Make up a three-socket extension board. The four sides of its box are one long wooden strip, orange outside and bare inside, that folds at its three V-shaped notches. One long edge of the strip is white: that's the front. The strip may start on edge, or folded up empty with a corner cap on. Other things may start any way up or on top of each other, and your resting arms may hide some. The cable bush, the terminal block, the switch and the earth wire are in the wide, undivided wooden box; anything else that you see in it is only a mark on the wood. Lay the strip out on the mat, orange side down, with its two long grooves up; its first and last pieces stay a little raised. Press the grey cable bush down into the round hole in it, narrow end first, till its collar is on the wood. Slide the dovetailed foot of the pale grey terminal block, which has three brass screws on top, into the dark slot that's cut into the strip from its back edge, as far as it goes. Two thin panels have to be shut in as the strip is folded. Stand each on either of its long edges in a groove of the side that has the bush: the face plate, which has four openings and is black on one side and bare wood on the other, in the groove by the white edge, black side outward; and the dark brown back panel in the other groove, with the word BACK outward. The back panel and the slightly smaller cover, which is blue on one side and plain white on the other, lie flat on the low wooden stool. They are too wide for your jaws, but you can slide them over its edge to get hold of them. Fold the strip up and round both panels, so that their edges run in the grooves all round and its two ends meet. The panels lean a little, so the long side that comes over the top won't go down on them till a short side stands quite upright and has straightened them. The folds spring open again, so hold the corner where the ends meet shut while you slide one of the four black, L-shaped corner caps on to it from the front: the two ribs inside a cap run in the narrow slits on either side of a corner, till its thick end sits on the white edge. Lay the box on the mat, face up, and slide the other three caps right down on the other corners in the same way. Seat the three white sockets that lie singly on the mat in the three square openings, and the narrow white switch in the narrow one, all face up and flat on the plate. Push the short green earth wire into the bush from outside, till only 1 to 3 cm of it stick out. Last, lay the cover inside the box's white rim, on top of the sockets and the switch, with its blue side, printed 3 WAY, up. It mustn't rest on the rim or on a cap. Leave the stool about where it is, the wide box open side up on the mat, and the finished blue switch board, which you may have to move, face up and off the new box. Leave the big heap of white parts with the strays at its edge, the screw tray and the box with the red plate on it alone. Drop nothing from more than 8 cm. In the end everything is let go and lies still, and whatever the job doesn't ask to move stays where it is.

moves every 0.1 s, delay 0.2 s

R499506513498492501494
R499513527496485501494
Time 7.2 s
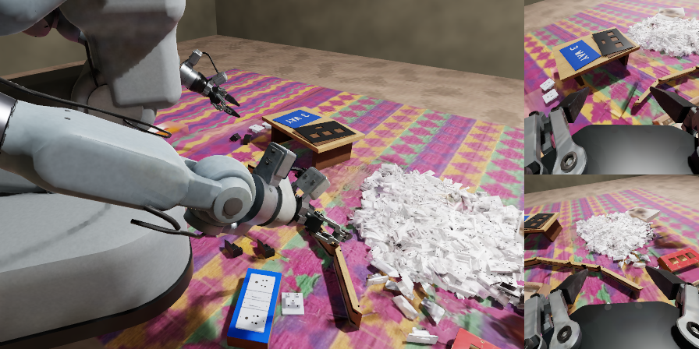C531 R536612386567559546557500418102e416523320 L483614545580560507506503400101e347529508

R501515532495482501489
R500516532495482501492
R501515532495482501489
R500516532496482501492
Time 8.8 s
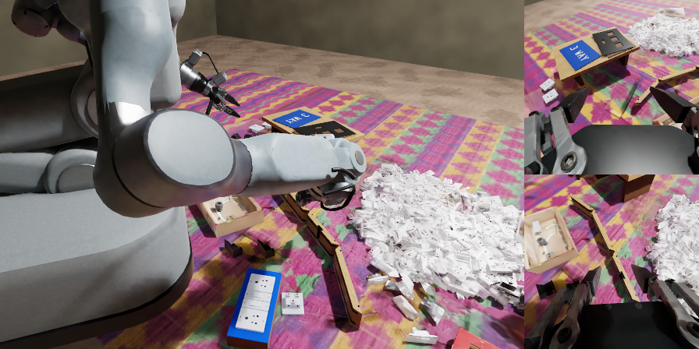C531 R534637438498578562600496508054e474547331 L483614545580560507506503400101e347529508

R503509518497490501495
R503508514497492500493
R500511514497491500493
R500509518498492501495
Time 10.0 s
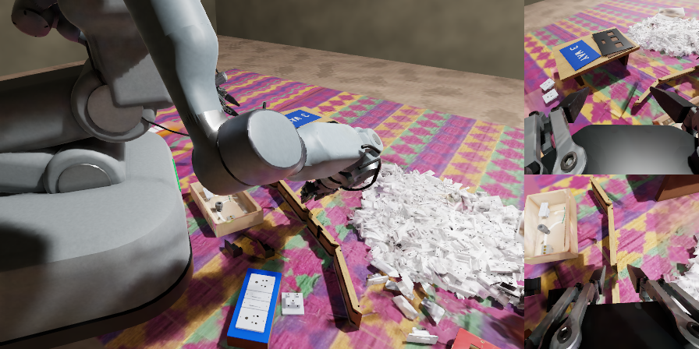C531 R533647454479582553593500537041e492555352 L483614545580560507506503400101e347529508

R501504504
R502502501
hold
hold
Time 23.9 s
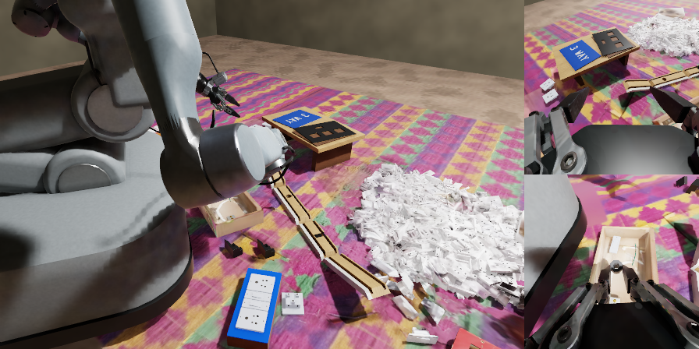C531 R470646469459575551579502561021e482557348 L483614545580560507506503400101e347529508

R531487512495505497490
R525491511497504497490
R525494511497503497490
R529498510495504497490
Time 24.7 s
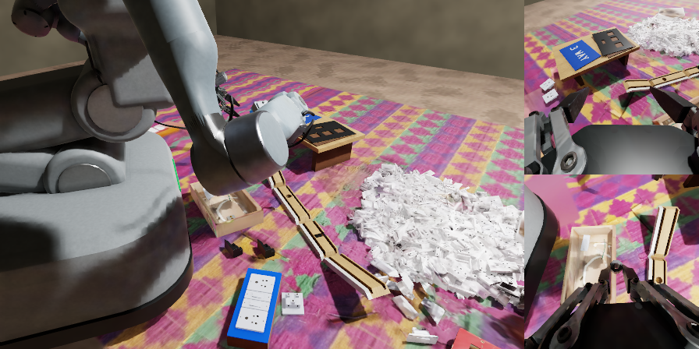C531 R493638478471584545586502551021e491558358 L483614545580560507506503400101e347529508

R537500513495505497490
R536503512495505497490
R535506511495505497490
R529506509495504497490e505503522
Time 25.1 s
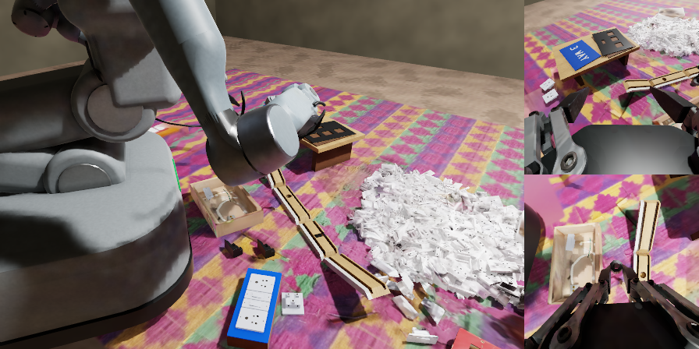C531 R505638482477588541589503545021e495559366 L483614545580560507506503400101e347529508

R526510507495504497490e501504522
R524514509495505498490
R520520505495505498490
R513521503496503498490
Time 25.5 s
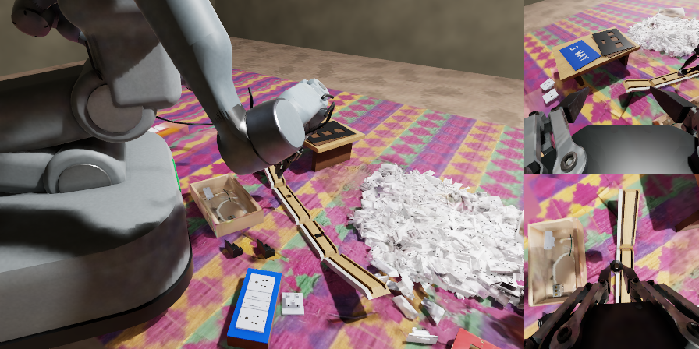C531 R515642485482592536591502540021e497560374 L483614545580560507506503400101e347529508

R507520499496502499490
R506516500497502499490
R505510501e494504506
R502508500e493504505
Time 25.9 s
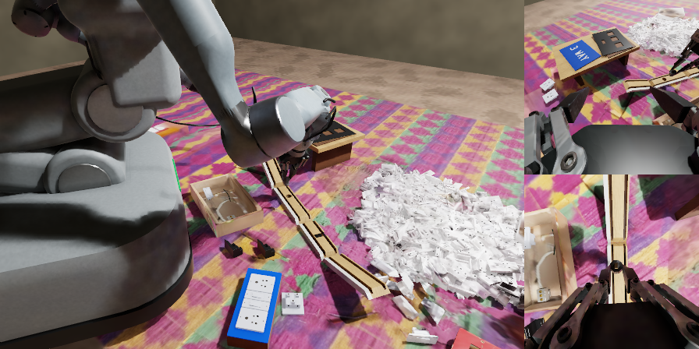C531 R521650487486594532593501536021e497560380 L483614545580560507506503400101e347529508

R499508500
R499510498499501500490
R500509499
R499508500
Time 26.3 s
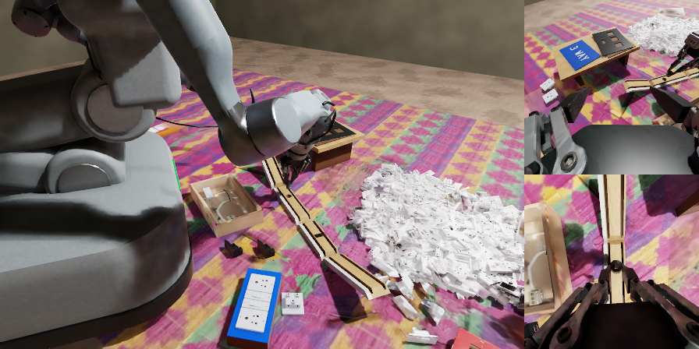C531 R522652487487594531593501536021e496561383 L483614545580560507506503400101e347529508

R499509499
R499507499
R499504499
hold
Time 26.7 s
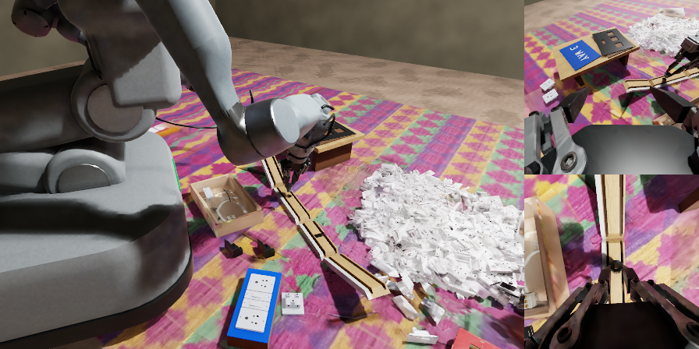C531 R522655487488594531594501535021e495562384 L483614545580560507506503400101e347529508

hold
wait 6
R500505500
R500509500500501500490
R499509499
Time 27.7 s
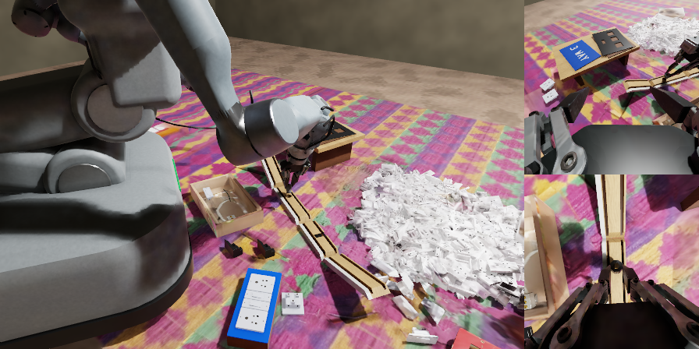C531 R522656488488594531594501535021e495562384 L483614545580560507506503400101e347529508

R499507499
R500503501
R499501501
R499501502
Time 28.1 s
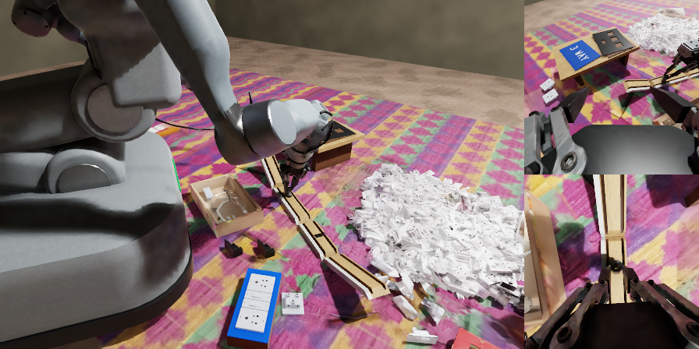C531 R522659487488594531594501534021e494562385 L483614545580560507506503400101e347529508

R499501502
R500502499508500503490
R501502498516500505490
R503506490517501506490
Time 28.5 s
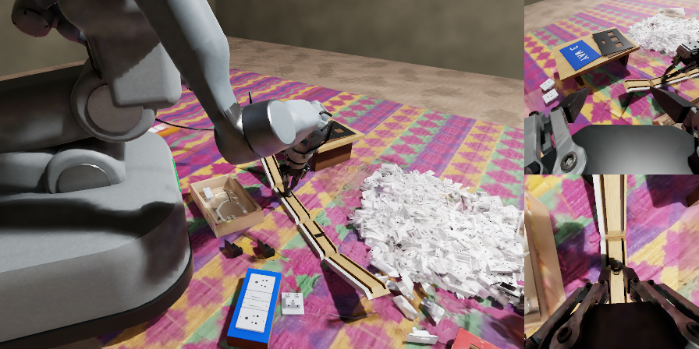C531 R521659489487593534594501535021e494563385 L483614545580560507506503400101e347529508

R502506491517501507490
R503505493517501507490
R504506491516501507490
R503508492508501504490e504498497
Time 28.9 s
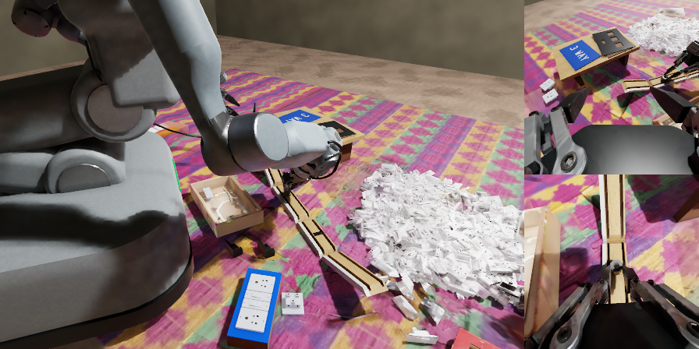C531 R521659488478577560594499535021e490564377 L483614545580560507506503400101e347529508

R502510493e506497499
R501506497
R502505498
R502504498
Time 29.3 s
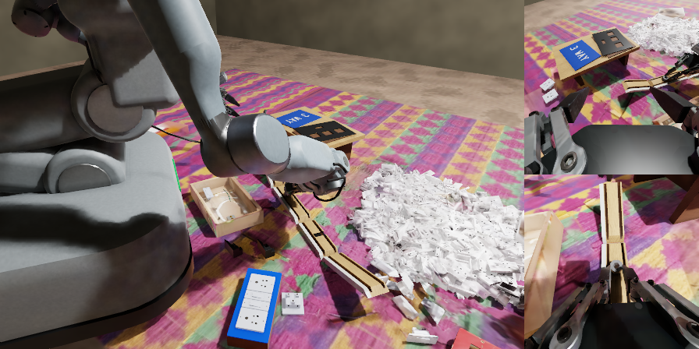C531 R522662487476571566594500534021e490564376 L483614545580560507506503400101e347529508

R502503498
R501503497
R501503497
R501502497
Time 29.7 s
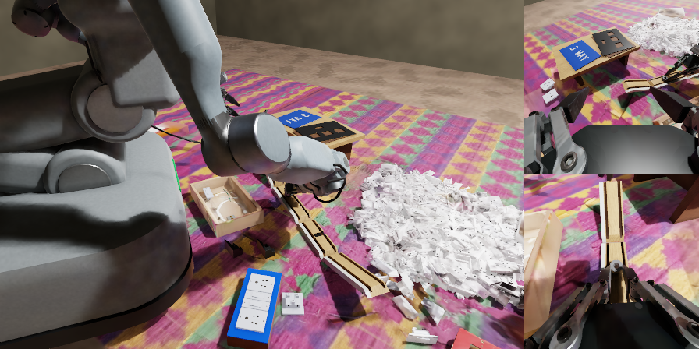C531 R522662487476571566594500535021e490564377 L483614545580560507506503400101e347529508

R501502498
R501502498
R501502498
R501502498
R501502498
R501502498
R501502498
R501502498
R501502498499500500514
R500501499500500500514
R500500499500500500511
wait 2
R499499501
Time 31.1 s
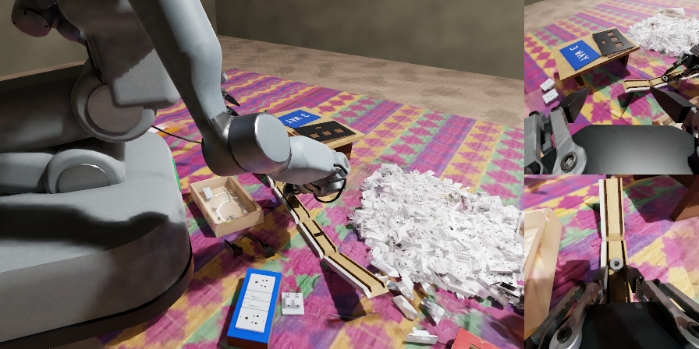C531 R522663486476572565594500534033e490564376 L483614545580560507506503400101e347529508

R499499501
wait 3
R501496497
R502492494
R504487488
R505483486
R501478487497500499500
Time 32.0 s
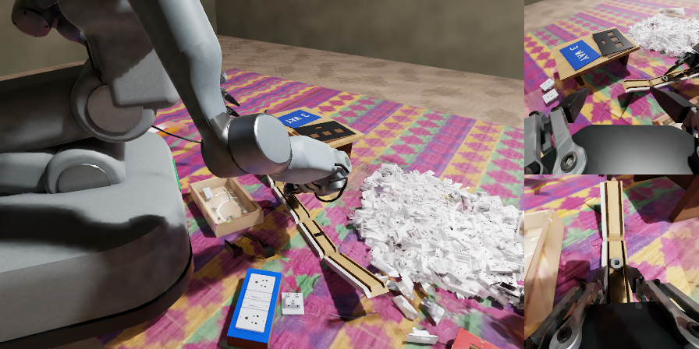C531 R523660484476572565594500535033e490563373 L483614545580560507506503400101e347529508

R496473490494499497500
R485476492494497496500
R478484490494497496500
R470492485492497497500
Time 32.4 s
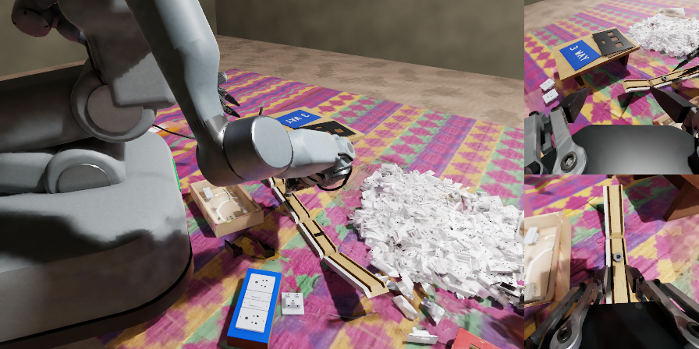C531 R523653478477577560594500535033e490561365 L483614545580560507506503400101e347529508

R468494483491497496500
R470494484493497496500
R469496484493497496500
R470498482492497496500
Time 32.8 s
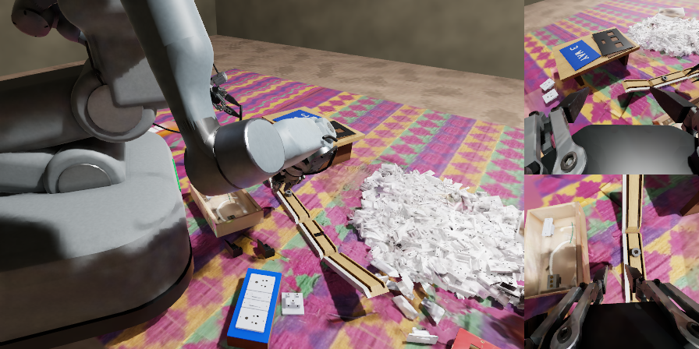C531 R510649470480585548592500538033e486560357 L483614545580560507506503400101e347529508

R470497485493497497500
R471497483492498496506
R469498481491498496505
R474498487494497498500
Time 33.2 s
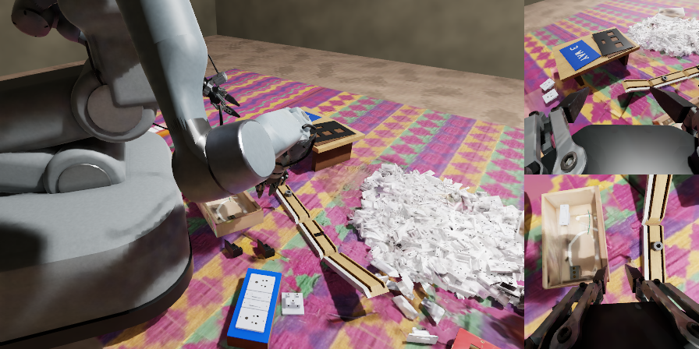C531 R501649463484591538591499541034e484559352 L483614545580560507506503400101e347529508

R475498487494497498500e485504496
R477499483493498496500e460513500
R472498488495499499500
R476499491496500500500
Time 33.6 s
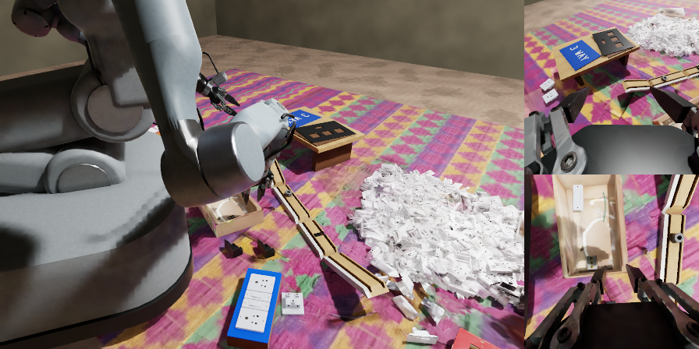C531 R490649455489596525589499545038e477560350 L483614545580560507506503400101e347529508

R486501492496500498500e466509505
R484502494497500499500e469507505
R486502495498500500500
R492501496498500500500
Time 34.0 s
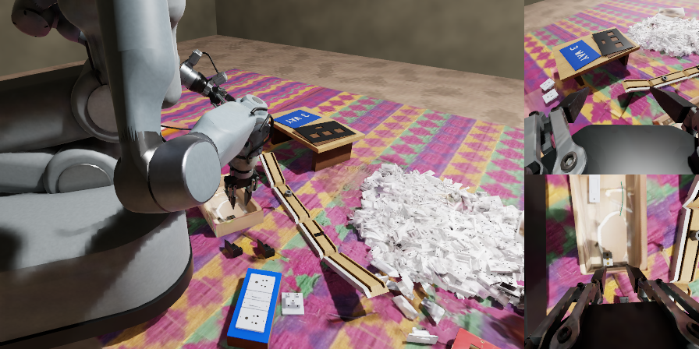C531 R482650451491598519589500546038e464563351 L483614545580560507506503400101e347529508

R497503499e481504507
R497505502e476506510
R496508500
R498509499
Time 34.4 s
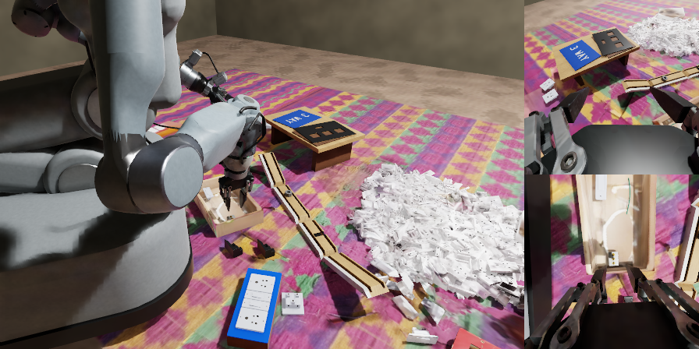C531 R480651451491598518589500546038e457565353 L483614545580560507506503400101e347529508

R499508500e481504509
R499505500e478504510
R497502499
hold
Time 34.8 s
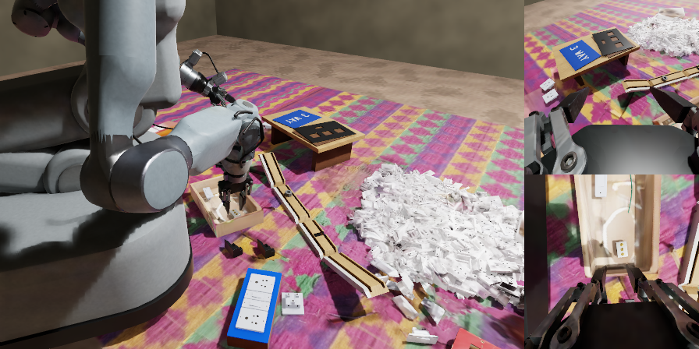C531 R479653451491598518589500546038e451566355 L483614545580560507506503400101e347529508

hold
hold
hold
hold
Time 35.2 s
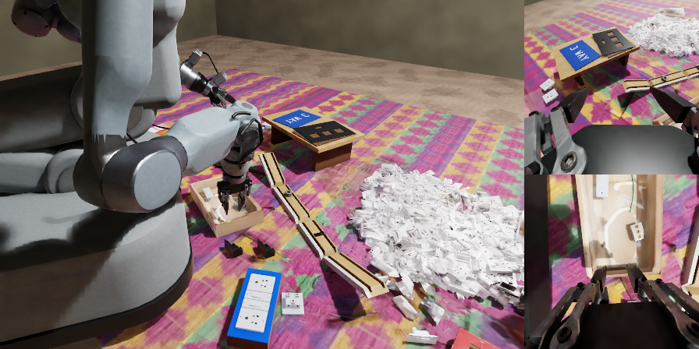C531 R479653451491598518589500546038e449566356 L483614545580560507506503400101e347529508

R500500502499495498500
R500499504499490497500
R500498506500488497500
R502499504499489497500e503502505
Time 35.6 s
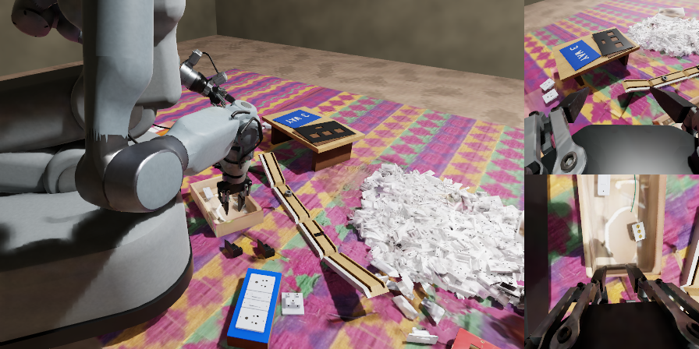C531 R479653451491598516587500550038e450566356 L483614545580560507506503400101e347529508

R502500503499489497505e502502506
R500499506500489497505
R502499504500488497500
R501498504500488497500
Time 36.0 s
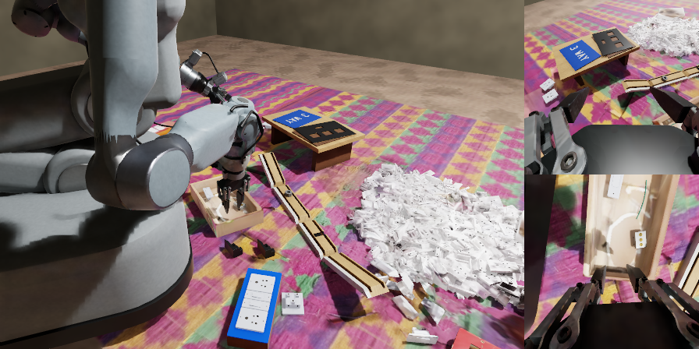C531 R479653453493599514576496565041e453567358 L483614545580560507506503400101e347529508

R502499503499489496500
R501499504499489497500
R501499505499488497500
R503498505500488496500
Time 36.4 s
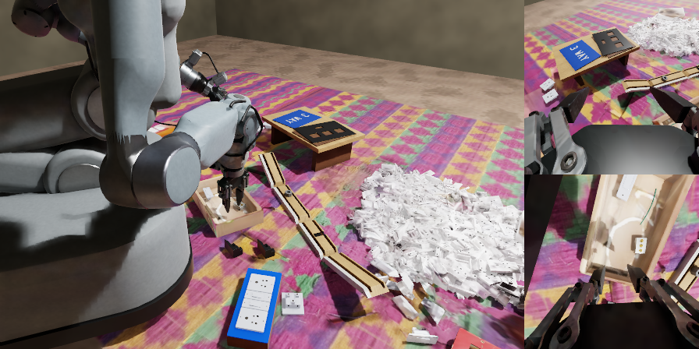C531 R479652455495599512564494577042e458567359 L483614545580560507506503400101e347529508

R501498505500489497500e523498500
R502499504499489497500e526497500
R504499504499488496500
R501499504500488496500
